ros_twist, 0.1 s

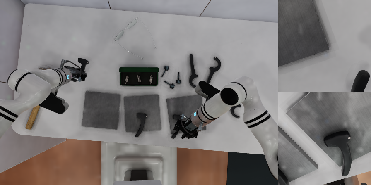R 187 -163 81, -45 28 -85, -53 -85 0, 26. L 439 229 69, 25 -12 -96, 43 90 0, 16. Camera 303 -5 868, 6 0 -100, -2 -100 0

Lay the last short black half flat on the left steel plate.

right_twist: {linear: {x: 0.040, y: -0.027, z: -0.005}, angular: {x: -0.08, y: -0.14, z: 0.00}}
right_gripper: {position: 0.032}
left_twist: {linear: {x: -0.052, y: -0.017, z: 0.003}, angular: {x: 0.00, y: 0.00, z: 0.02}}
left_gripper: {position: 0.000}
